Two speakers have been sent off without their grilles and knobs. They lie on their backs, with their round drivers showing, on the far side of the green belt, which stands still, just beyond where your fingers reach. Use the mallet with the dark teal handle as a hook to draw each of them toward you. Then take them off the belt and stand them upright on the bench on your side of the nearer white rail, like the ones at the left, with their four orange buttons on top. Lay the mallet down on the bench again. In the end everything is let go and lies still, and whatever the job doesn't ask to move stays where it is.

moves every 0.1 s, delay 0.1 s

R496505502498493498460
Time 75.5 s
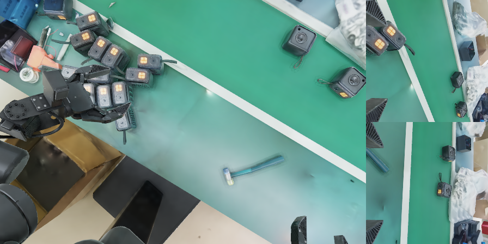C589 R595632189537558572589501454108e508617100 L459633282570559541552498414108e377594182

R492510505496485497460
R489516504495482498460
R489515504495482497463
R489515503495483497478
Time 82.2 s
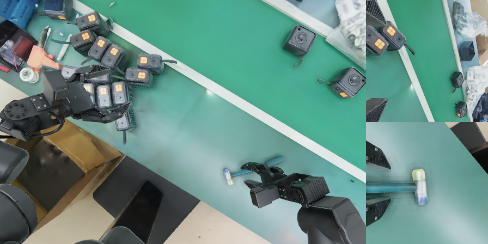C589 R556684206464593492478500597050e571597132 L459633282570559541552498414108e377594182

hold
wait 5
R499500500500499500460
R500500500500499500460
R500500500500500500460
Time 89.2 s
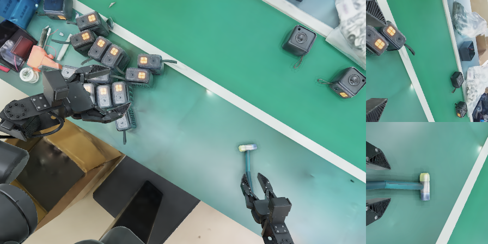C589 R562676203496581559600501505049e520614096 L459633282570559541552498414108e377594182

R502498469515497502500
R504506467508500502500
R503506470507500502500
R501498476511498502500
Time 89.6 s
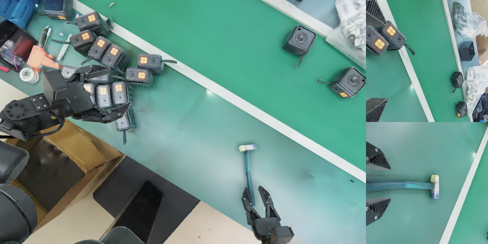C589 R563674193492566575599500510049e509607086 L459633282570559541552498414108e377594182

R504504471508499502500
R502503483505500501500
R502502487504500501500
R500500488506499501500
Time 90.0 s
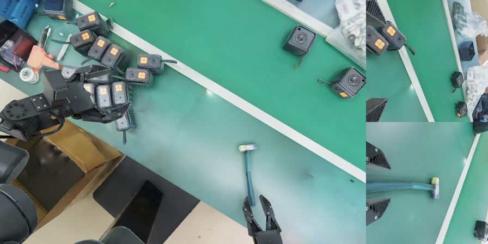C589 R563675187491560580599501511049e506605084 L459633282570559541552498414108e377594182

R501502486505499501500
R501502488503500501500
R501500491503500500500
R500500493503499500500
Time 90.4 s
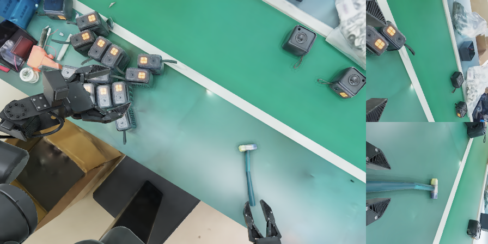C589 R564675183490554583599500512049e505604083 L459633282570559541552498414108e377594182

R500501493503499501500
R500500493503499501500
R501500493503500501500
R501500496
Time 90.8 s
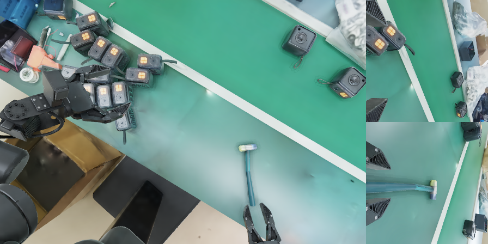C589 R564675180489550586599500513049e505604083 L459633282570559541552498414108e377594182

Re503498498
Re503498498
hold
hold
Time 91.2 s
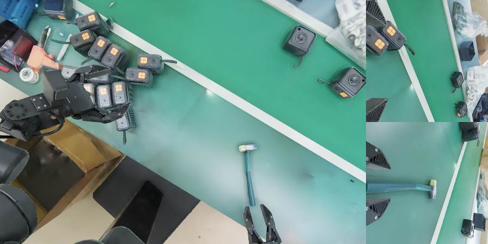C589 R564675180488550586599500513049e506604083 L459633282570559541552498414108e377594182

hold
R499502502
R499504504
R500504505
R500504505
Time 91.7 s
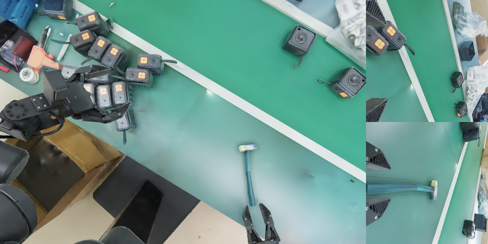C589 R564676181488550586599501513049e506604083 L459633282570559541552498414108e377594182

R500504505
R500504505
R500504505
R500505505
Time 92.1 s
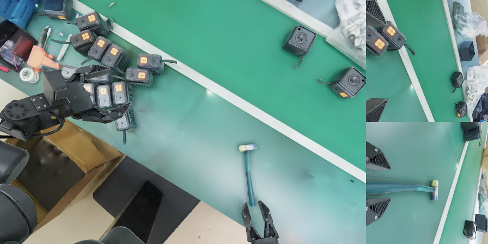C589 R563678182488550586599501513049e507606085 L459633282570559541552498414108e377594182

R500505505
R500504505
R500505503
R501505503
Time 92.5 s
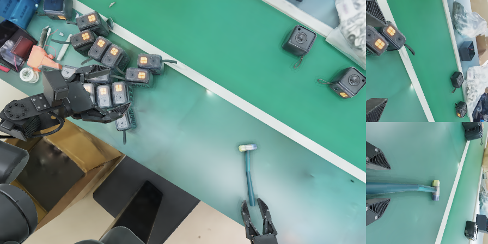C589 R563680184488550586599501513049e507607086 L459633282570559541552498414108e377594182

R501506502
R501505503
R500505502
R500505502
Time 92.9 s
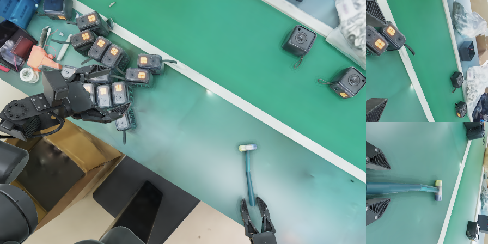C589 R563683184488550586599501513049e508608087 L459633282570559541552498414108e377594182

R501506501
R501506502e506501500
R501506502e506500500
R500507500
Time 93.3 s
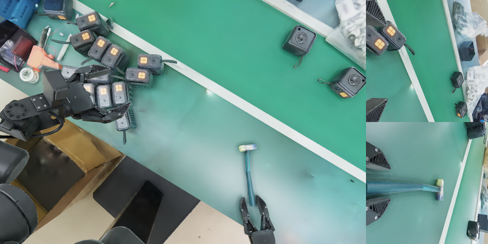C589 R563684185488549586599500513049e509608088 L459633282570559541552498414108e377594182

R500500500500500500500
R500500500
hold
hold
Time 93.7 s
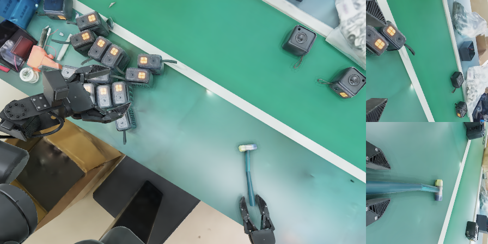C589 R563684185488549587599500513050e510609088 L459633282570559541552498414108e377594182

hold
R501500499499500499460
R501499498499500499460
R501500497499500500460
